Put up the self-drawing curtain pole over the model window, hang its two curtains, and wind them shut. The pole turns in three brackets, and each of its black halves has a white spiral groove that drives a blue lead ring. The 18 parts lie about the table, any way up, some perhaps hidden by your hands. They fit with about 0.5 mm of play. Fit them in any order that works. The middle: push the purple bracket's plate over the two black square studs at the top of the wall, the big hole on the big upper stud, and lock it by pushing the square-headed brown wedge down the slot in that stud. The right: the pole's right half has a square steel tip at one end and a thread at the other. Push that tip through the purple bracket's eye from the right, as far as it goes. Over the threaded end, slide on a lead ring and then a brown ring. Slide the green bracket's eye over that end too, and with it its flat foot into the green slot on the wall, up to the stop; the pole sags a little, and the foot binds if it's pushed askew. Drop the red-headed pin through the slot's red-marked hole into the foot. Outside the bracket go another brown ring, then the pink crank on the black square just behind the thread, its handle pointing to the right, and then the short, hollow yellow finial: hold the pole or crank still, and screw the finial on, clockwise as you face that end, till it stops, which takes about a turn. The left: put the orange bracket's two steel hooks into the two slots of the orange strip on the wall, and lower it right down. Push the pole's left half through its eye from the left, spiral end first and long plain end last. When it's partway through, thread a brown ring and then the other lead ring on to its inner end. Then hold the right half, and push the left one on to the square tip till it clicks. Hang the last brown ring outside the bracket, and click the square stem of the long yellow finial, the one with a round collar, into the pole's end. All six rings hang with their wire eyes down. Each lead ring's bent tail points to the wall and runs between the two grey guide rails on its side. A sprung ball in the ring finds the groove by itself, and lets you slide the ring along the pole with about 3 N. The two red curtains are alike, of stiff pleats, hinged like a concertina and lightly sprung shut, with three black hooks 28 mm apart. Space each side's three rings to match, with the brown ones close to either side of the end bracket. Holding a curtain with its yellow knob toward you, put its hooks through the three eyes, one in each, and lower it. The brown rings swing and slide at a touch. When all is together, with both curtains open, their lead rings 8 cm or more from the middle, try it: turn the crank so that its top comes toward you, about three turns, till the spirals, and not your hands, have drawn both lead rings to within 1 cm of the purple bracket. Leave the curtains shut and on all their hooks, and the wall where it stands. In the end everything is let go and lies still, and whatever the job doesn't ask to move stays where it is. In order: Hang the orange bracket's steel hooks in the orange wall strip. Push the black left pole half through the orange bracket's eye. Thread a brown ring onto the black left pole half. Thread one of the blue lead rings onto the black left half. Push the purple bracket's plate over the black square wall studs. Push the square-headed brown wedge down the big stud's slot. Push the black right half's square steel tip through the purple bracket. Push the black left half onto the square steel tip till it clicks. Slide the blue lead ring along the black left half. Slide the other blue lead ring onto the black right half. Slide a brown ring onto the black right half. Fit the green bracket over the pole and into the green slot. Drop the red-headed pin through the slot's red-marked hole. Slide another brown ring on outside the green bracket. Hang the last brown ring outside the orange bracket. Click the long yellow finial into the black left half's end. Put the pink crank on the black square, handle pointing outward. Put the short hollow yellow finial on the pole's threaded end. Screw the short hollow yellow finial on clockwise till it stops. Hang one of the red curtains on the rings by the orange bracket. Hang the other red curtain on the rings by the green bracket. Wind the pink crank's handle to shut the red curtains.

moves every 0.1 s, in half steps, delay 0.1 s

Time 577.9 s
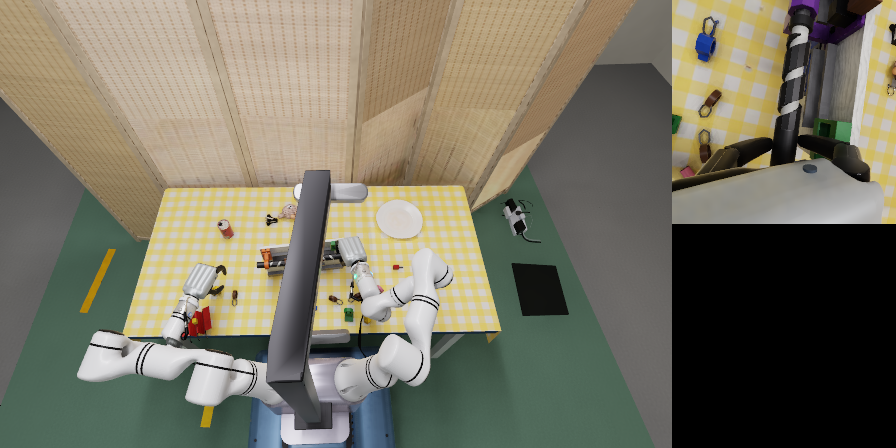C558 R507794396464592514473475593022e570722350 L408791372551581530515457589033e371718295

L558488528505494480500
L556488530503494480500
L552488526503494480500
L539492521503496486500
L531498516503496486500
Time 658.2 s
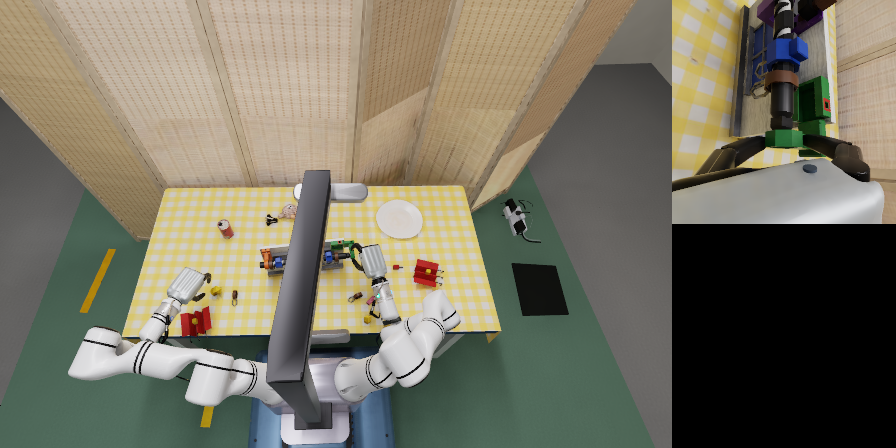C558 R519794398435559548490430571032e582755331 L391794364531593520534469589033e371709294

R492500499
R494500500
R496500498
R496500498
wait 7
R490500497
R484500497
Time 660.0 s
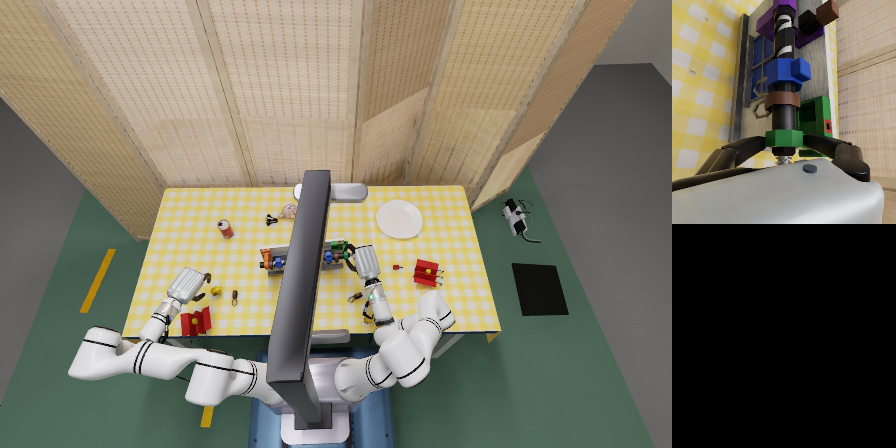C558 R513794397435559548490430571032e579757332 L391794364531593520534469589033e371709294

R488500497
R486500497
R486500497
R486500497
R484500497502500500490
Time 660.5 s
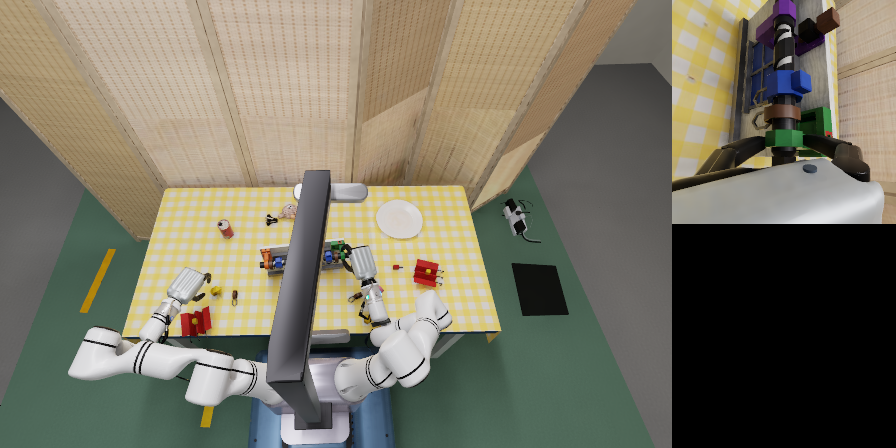C558 R510794397435559548490430571032e577758332 L391794364531593520534469589033e371709294

R486500497
R492500499
R496500500
hold
hold
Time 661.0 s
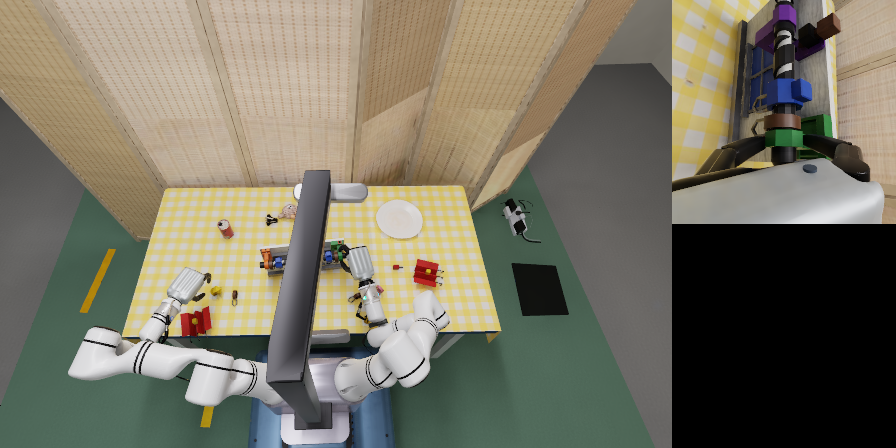C558 R508794396435558549490430570032e575760332 L391794364531593520534469589033e371709294

R498500500500500500520
R498500500500500500520
R498500500500500500516
R504502502498500500505
R506502502
R506502502
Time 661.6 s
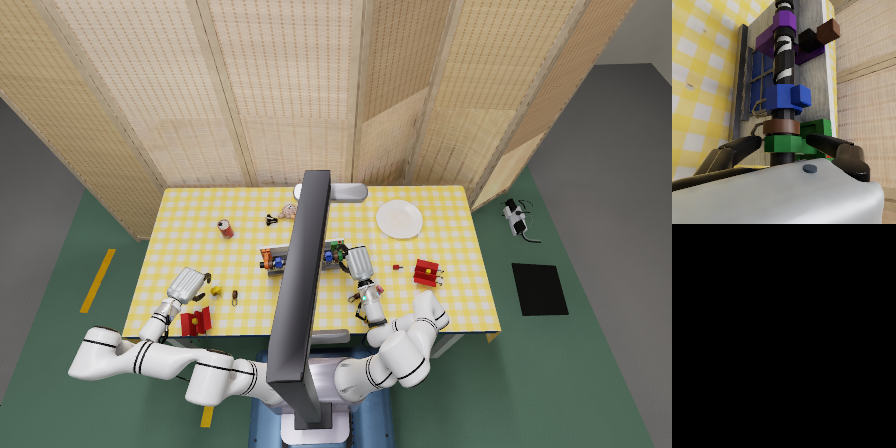C558 R507794396434558548490430570041e576759332 L391794364531593520534469589033e371709294

hold
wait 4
R529478480498502498500
R557454460496504496500
R570470469489508489488
R569502485479510481488
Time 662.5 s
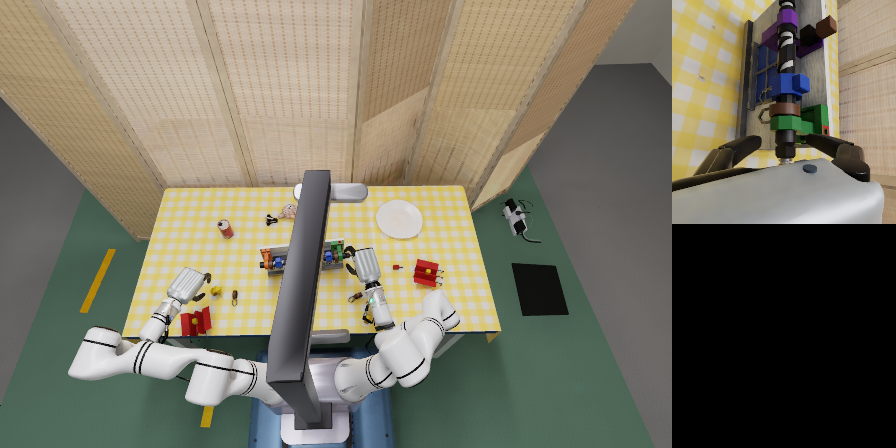C558 R515789392438562548489432573041e582754331 L391794364531593520534469589033e371709294

R545510493483506485495
R540516501487504489500
R550530505485506489500
R563536510483508487500
R538522505491504491500
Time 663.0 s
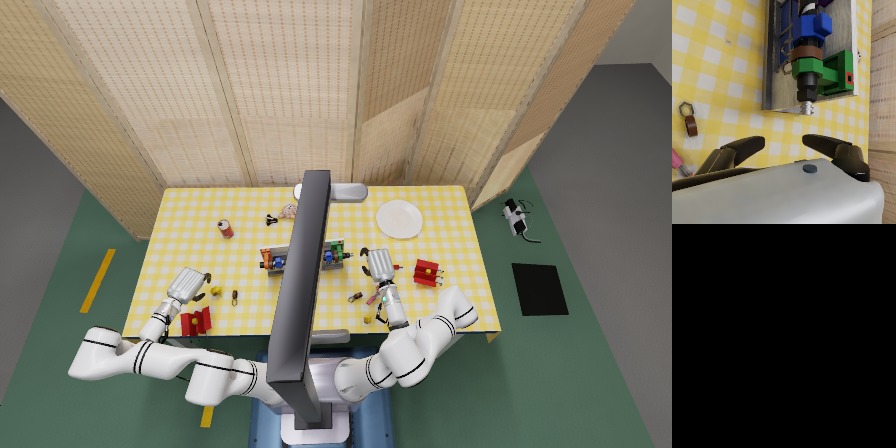C558 R529794391450576541486446583035e590743330 L391794364531593520534469589033e371709294

R536522508491504491500
R545534513487506489500
R557540520485508487500
R531522512490504493500
R531522514490504493500
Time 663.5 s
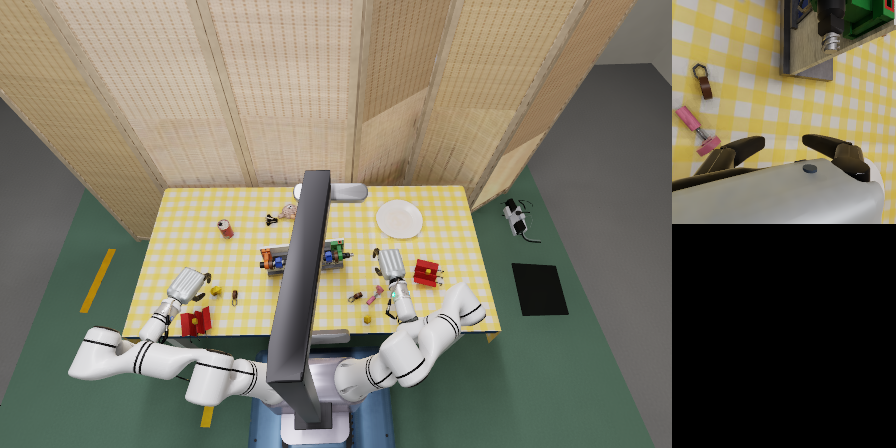C558 R541802394459584535486457589035e593737330 L391794364531593520534469589033e371709294

R541534521487506491500
R552542526485508487500
R529524516490504493500
R527526518490504493500
R536538525485506491500
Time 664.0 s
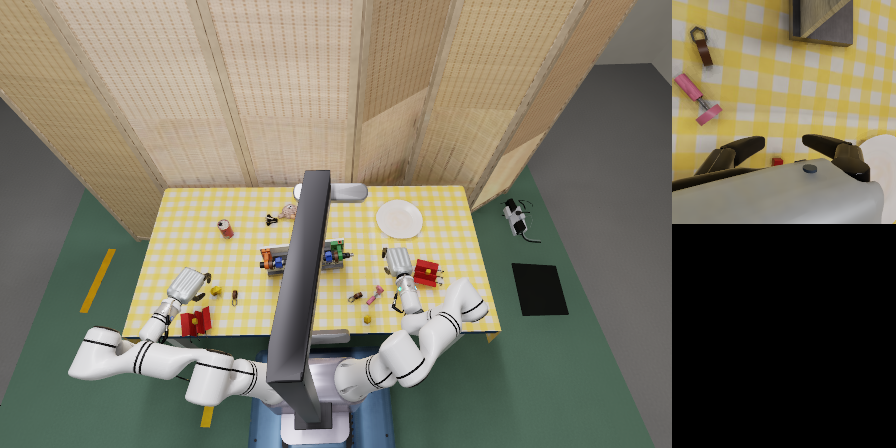C558 R550810398467590527488468594034e593733332 L391794364531593520534469589033e371709294

R546546527483508491500
R525526518490504495500
R523530518486504493500
R527540522483506491500
R530540524483508491500
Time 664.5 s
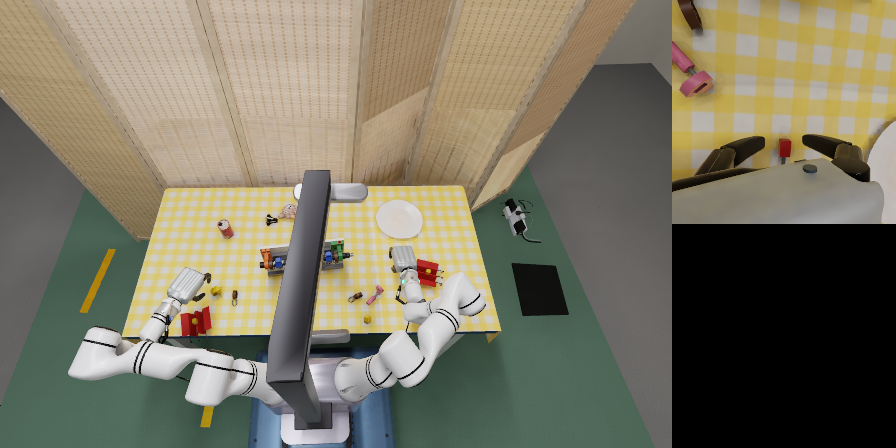C558 R559820403475596516492482598034e591731335 L391794364531593520534469589033e371709294

R517530515488506495500
R507528509490504497500
R504530506490502497500
R502526506490502497500
R500522504492502497500
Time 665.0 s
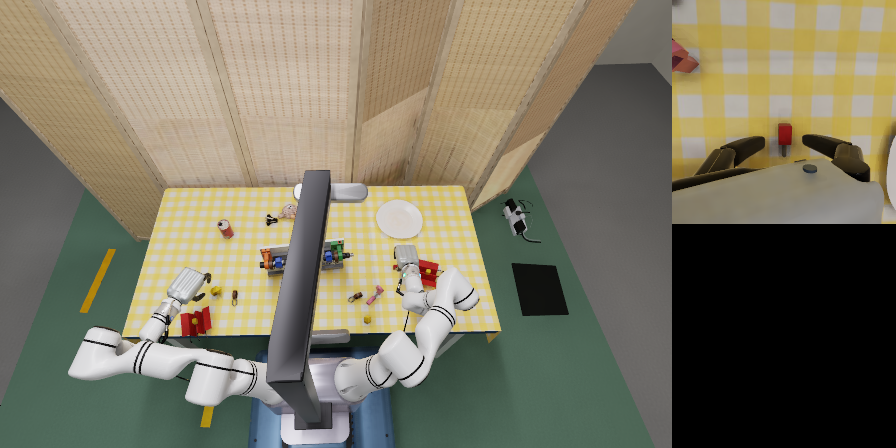C558 R564828407480598506496493600034e588731338 L391794364531593520534469589033e371709294

R500518504494502500500
R500516502494500500500
R500514502494500500500
R500514502496502498500
R500516502496502498500
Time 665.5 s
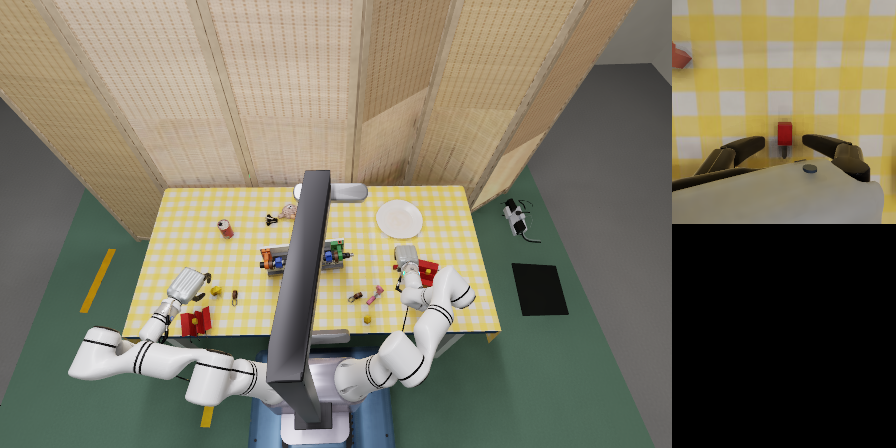C558 R566832408482598502498498600034e586731340 L391794364531593520534469589034e371709294

R496510502
R496504502
R496502500
R496500500
R496500500
R496500500
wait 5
R498514500
R498524498
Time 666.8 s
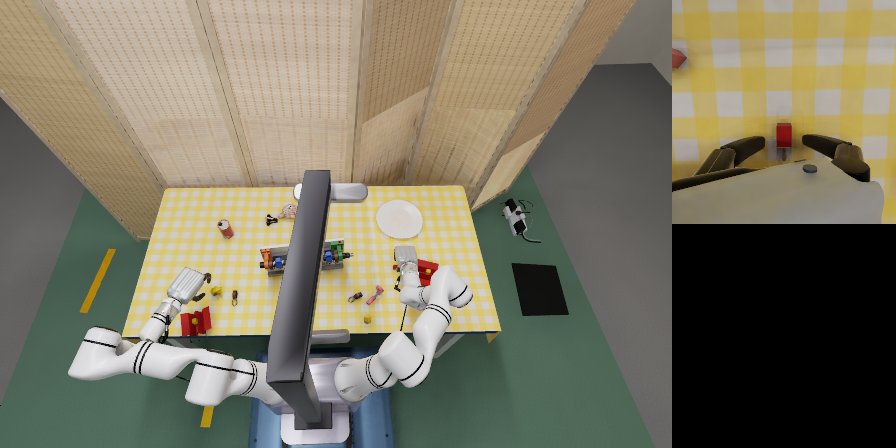C558 R565834408482598500498499600034e584732340 L391794364531593520534469589034e371709294

R500524496
R504512500
R504510500
R502514500
R502516498
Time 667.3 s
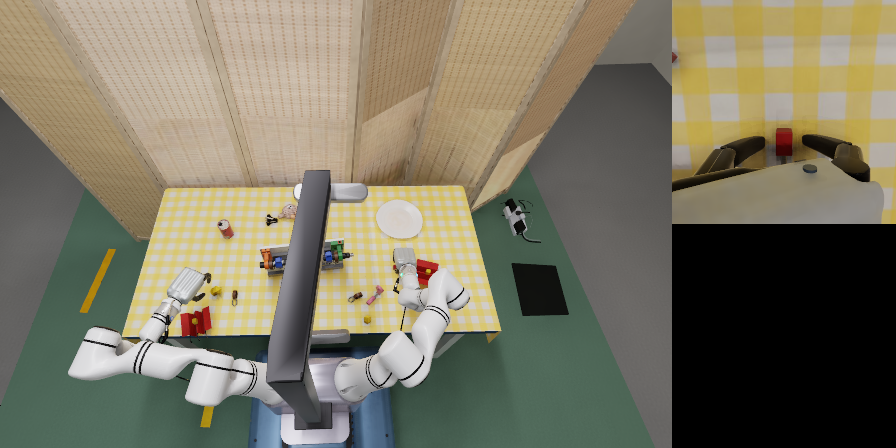C558 R565838408482598500498499600034e583736340 L391794364531593520534469589034e371709294

R502510500
R504510500
R502512500
R502510498
R502504498
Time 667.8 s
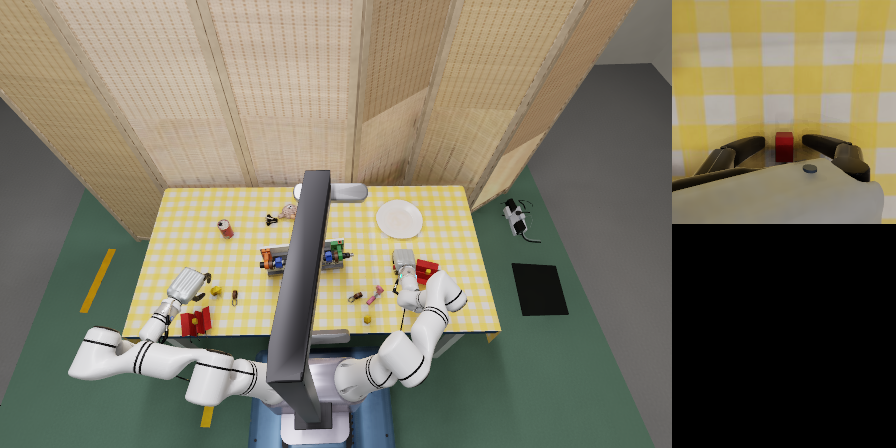C558 R565841408482598500498499600034e583739340 L391794364531593520534469589034e371709294

R504502500500500500468
R504502500500500500468
R504500500500502500490
R502500500500502500490
R502500500500500500490
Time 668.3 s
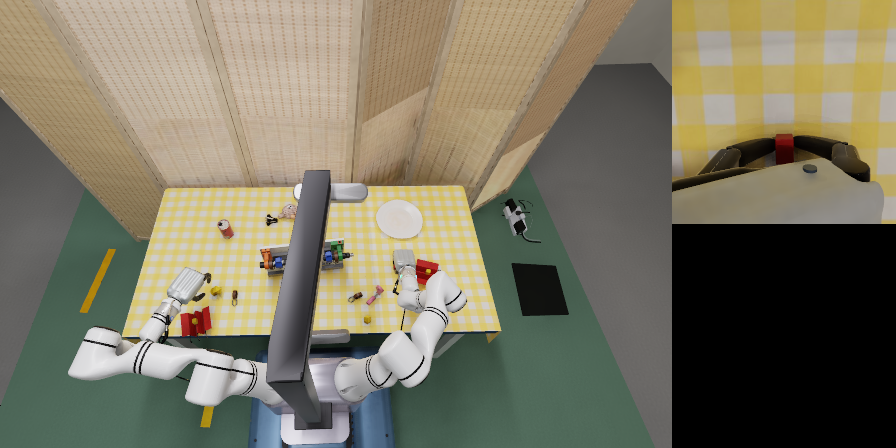C558 R565841408482598500498500600014e583739339 L391794364531593520534469589034e371709294

hold
hold
hold
hold
R500466500502500504490
R500430498503500510490
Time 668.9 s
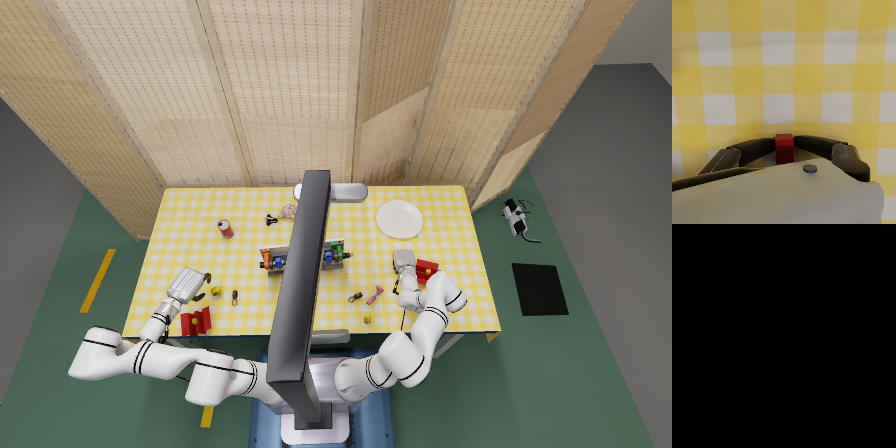C558 R565841408482598500498500600014e584739339 L391794364531593520534469589034e371709294

R500422504509498521490
R496438504512494529490
R490446495510492531490
R486440497510490531490
R480432501508490531490
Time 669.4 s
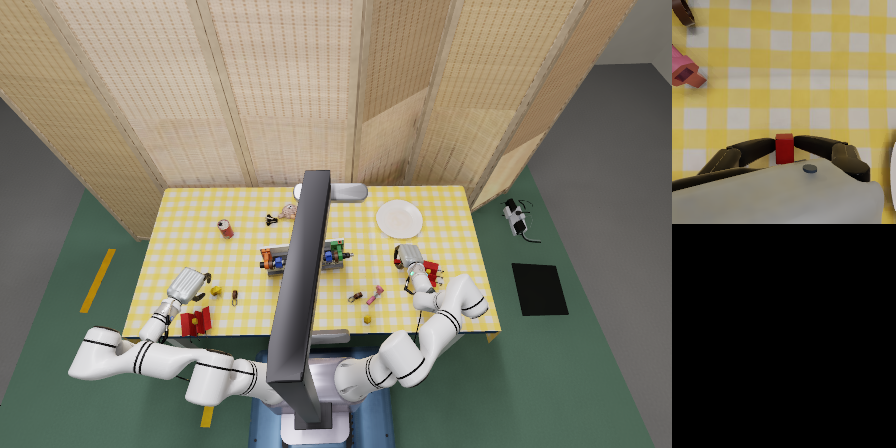C558 R563824407458590506496492600014e593730332 L391794364531593520534469589034e371709294

R478432499506490530490
R470430498506492532490
R468432498504490530490
R460428499502490532490
R458428499502490530490
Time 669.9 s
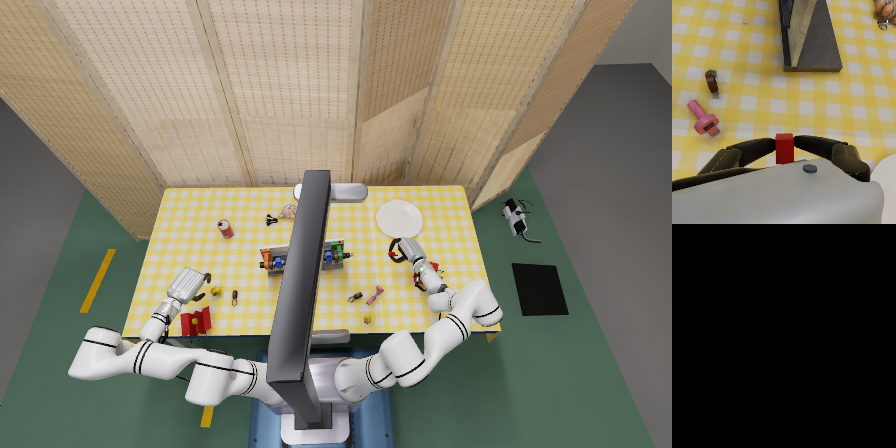C558 R555807406430572504493488599014e599724326 L391794364531593520534469589034e371709294

R450428499502492530490
R444430500500492532490
R438430502498492534490
R434434502498492532490
R430438503498492534490
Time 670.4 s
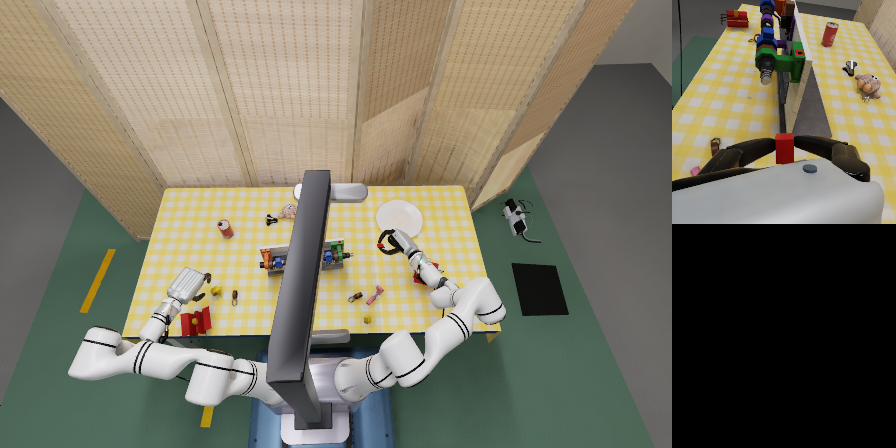C558 R542790406412547499492488599014e599720326 L391794364531593520534469589034e371709294

R428442503496492534490
R428454503494492532490
R428462503494492532490
R450476501497494520490
R450478503495496522490
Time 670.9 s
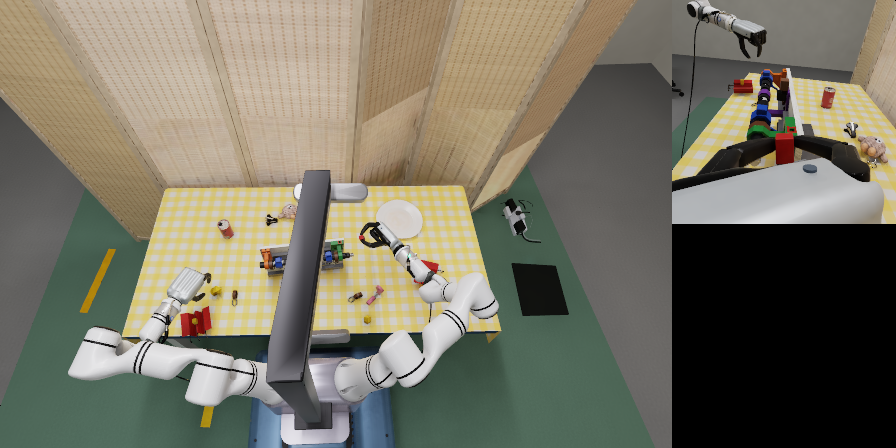C558 R525779407402520491489491599014e596722330 L391794364531593520534469589034e371709294

R444478504492496528490
R454484501495496520490
R466490504495498518490
R464492506493498522490
R462496501495496520490
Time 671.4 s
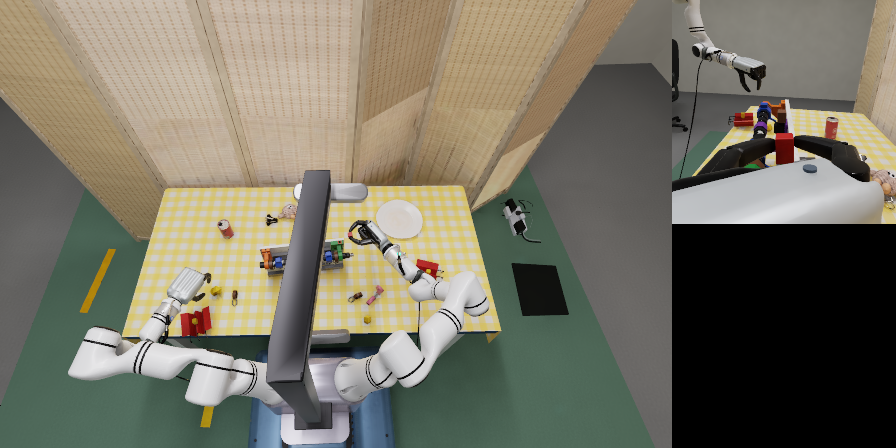C558 R514775408401500489489496599014e593727333 L391794364531593520534469589034e371709294

R476496500497496512490
R484500501499498510490
R486506501499498510490
R484508499497498510490
R484508501497498508490
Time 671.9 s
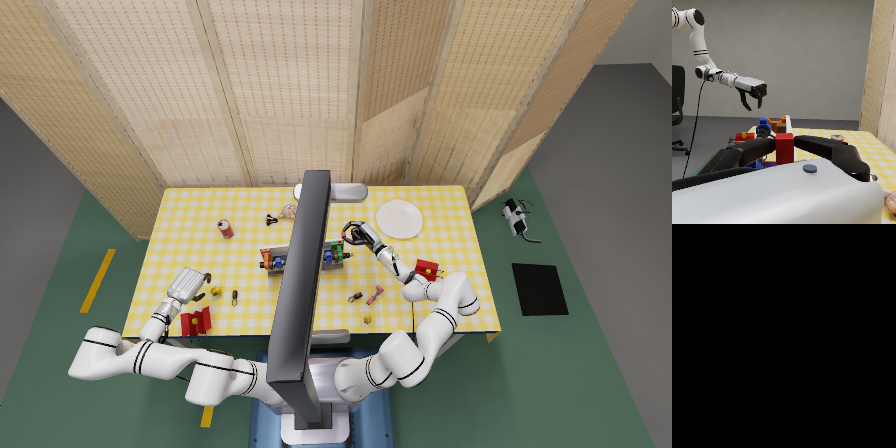C558 R509777408401488487487499599014e589733335 L391794364531593520534469589034e371709294

R484506501497498508490
R486506499499498508490
R488504499500498506490
R492502497
R496498498
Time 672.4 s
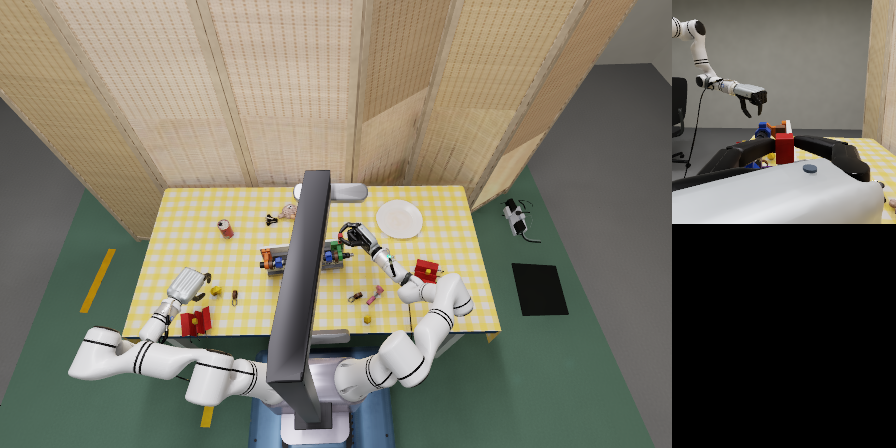C558 R507779409402482487487501599014e587738336 L391794364531593520534469589034e371709294

R498496500
R498496500
R498496498
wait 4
R500506502498500498490
R500510504494500496490
R502510502
R502504502
hold
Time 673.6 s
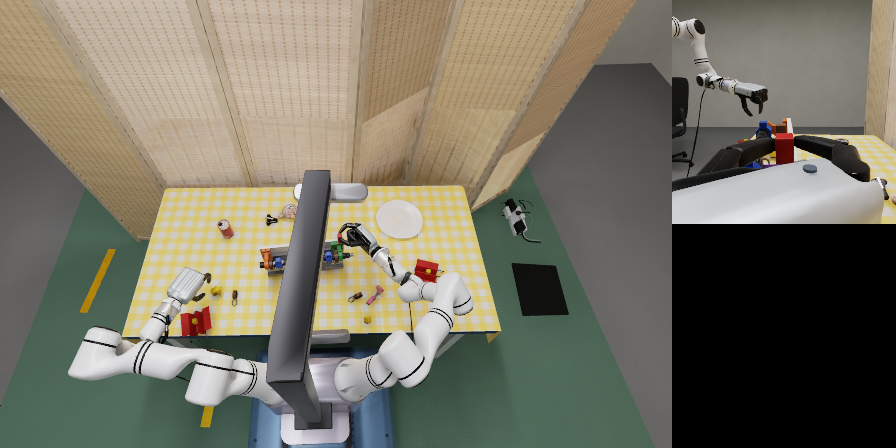C558 R506779409402484487486502599014e587737337 L391794364531593520534469589034e371709294

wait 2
R502506500
R500508500
R500510500
R498510498
R498510498
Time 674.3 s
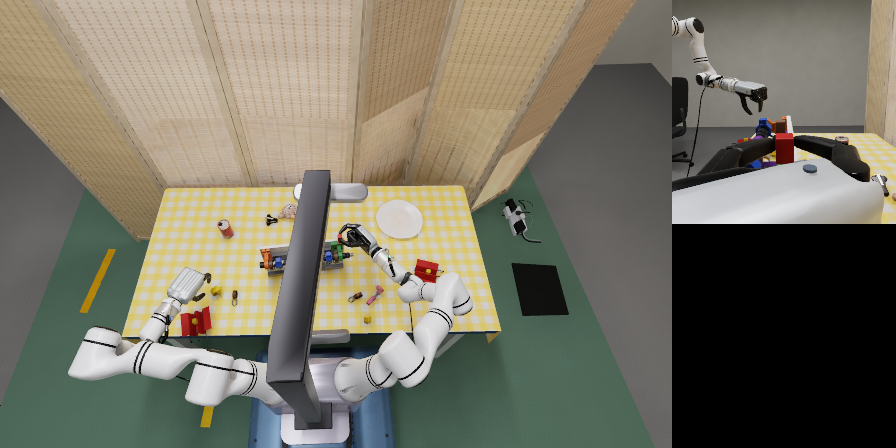C558 R506781409402484487486503599014e586738337 L391794364531593520534469589034e371709294

R498510498
R500508500
R500506500
R500506500
R500506500
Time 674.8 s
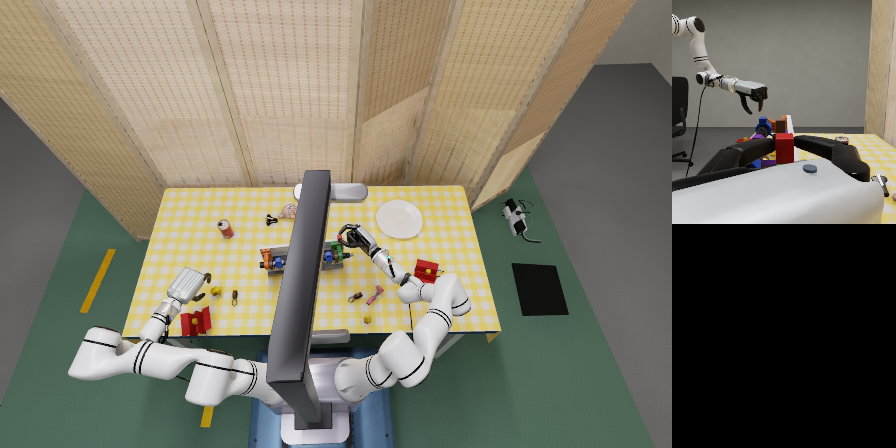C558 R506782409402483487486502599014e586739337 L391794364531593520534469589034e371709294

R500506500
R500506500
R500506500
R500506500
R500506500
R500506500
R500506500
R500506500
R500506500
R500506500500500500490
R502506500
R502506500
R502506498
R500506498
R500506498
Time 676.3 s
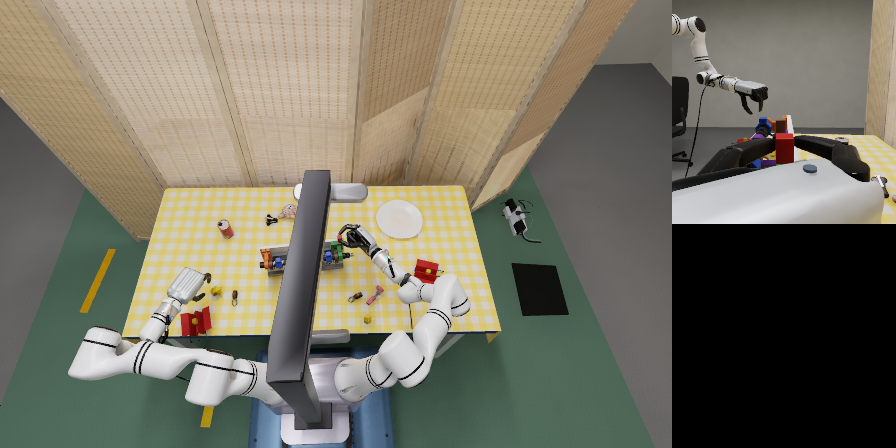C558 R506782409402483486486502599014e586740337 L391794364531593520534469589034e371709294

R498498498
R498498498
R498498500
hold
R498498502
R500498502
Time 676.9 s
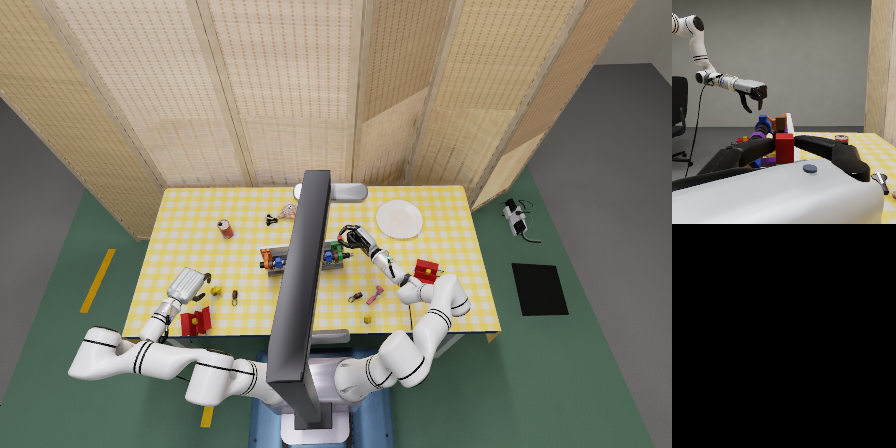C558 R506783409402483487486503599014e586740337 L391794364531593520534469589034e371709294

hold
R502498500
R502498498
R500498498
hold
R500498498
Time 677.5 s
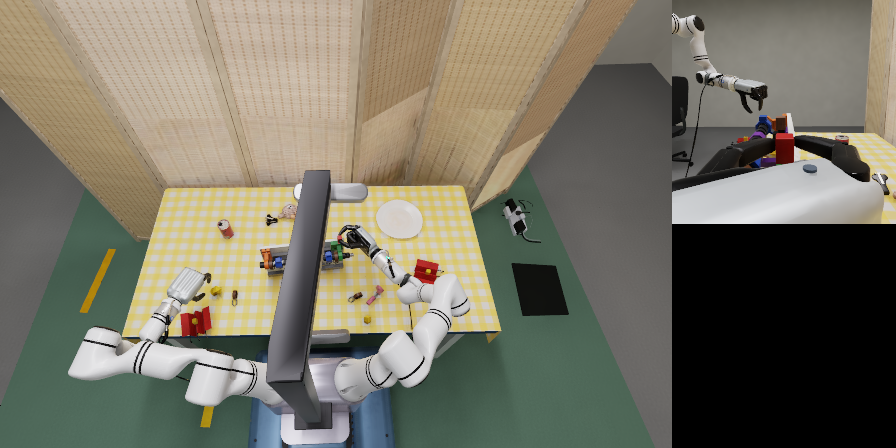C558 R506783409402483487486502599014e586740337 L391794364531593520534469589034e371709294

R500498500
hold
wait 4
R500504500
R500510500
R498516500
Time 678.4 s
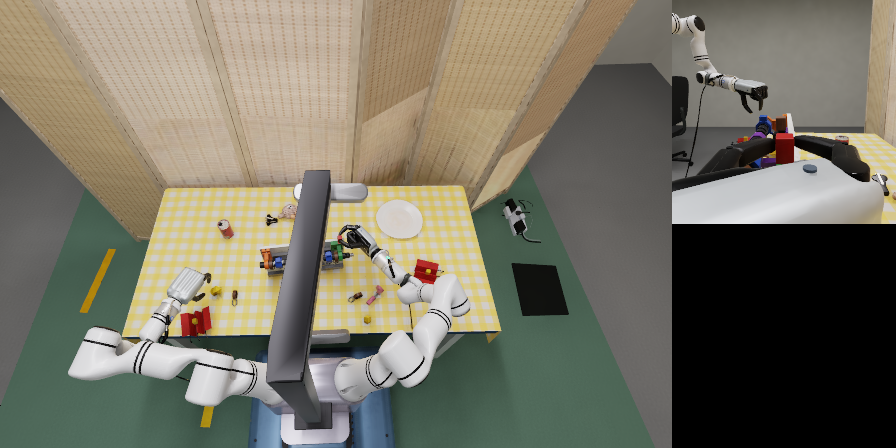C558 R506783409402483487486502599014e586740337 L391794364531593520534469589034e371709294

R498518500
R500510500
R500504500
hold
hold
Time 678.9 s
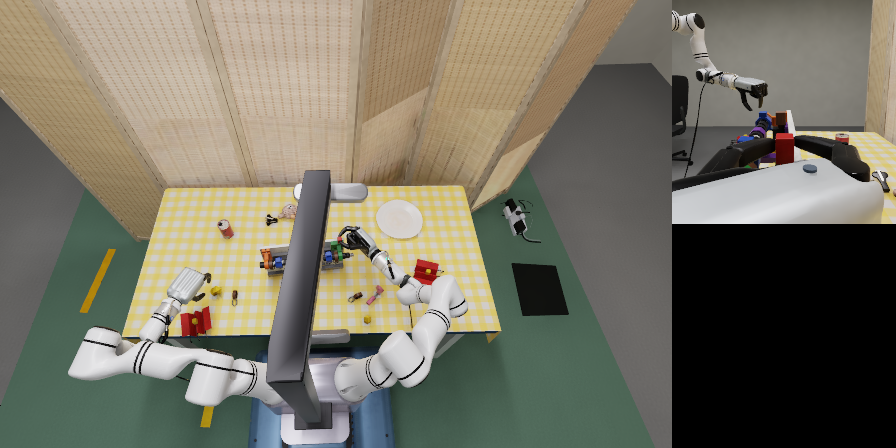C558 R506785409402483487486502599014e585742337 L391794364531593520534469589034e371709294

R500502500500500502520
R500502500500500502520
R500502500500500500511
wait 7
R528506504502498498500
R558510508504498494500
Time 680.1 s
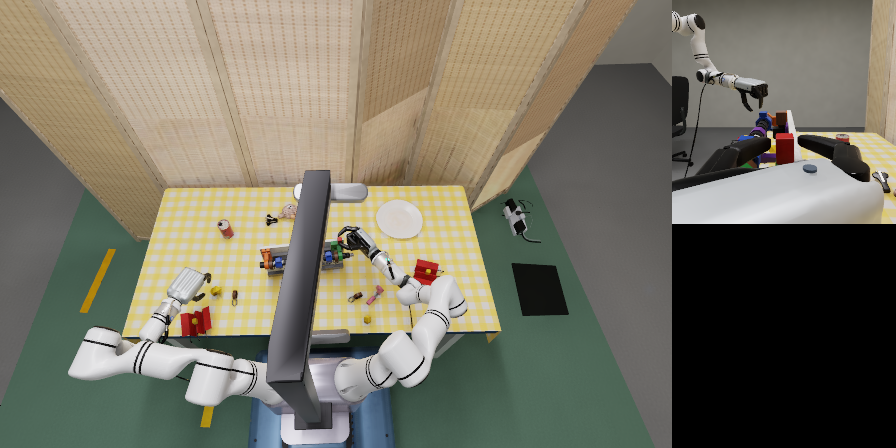C558 R507785409403482486486502599024e585742337 L391794364531593520534469589034e371709294

R560514508505498492500
R546506503511492483531
R534502498520486471531
R530492498522484469515
R526490496522484471505
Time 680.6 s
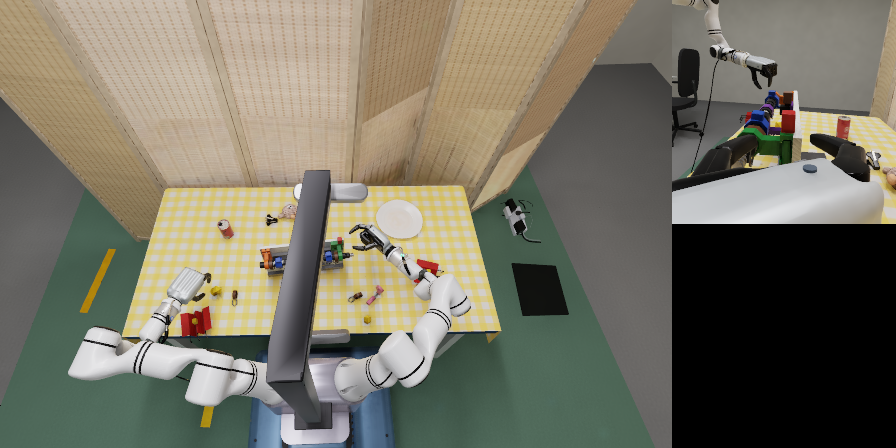C558 R519787410402498479479495598050e586739337 L391794364531593520534469589034e371709294

R525488492522484471500
R521488487524484472500
R519486485524484472500
R515486483524484474500
R513486481524482474500
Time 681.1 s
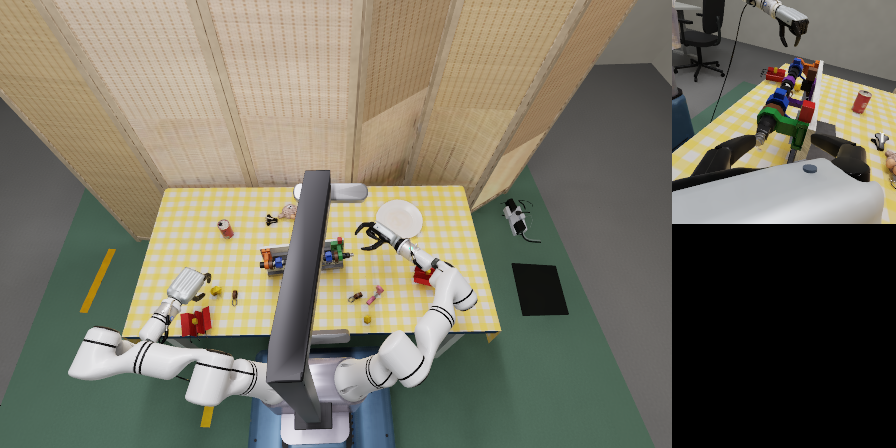C558 R525784407410529468463483591051e587731338 L391794364531593520534469589034e371709294

R510490477524482474500
R508492476524482476500
R506494474524482478500
R504498472526482478500
R502500472524482478500
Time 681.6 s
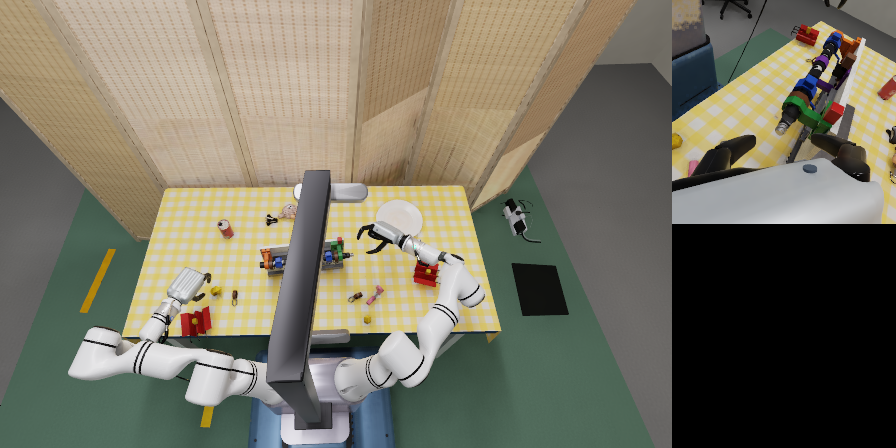C558 R528783402425556465444474579051e589723338 L391794364531593520534469589034e371709294

R500504472524482478500
R500508470526482478500
R498514468525482480500
R498516470525482482500
R498522470525482482500
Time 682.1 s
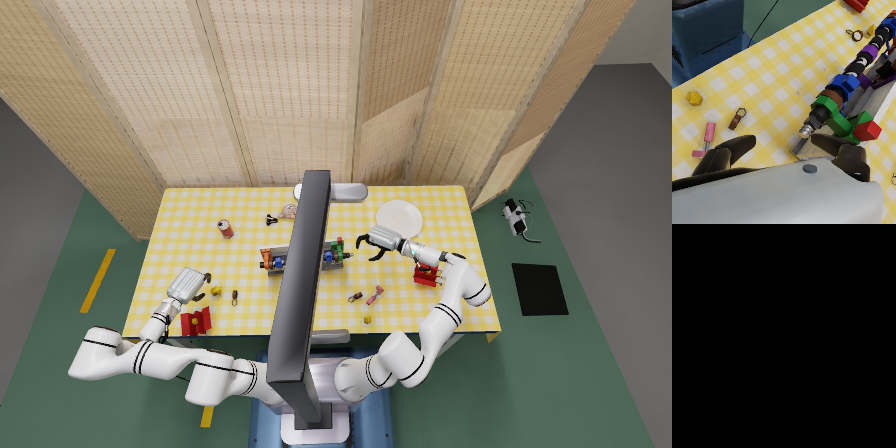C558 R529785395445578471427470561051e590717336 L391794364531593520534469589034e371709294

R498524470525482482500
R496530470525482482500
R496536472527482482500
R496540470527480484500
R494544470525480484500
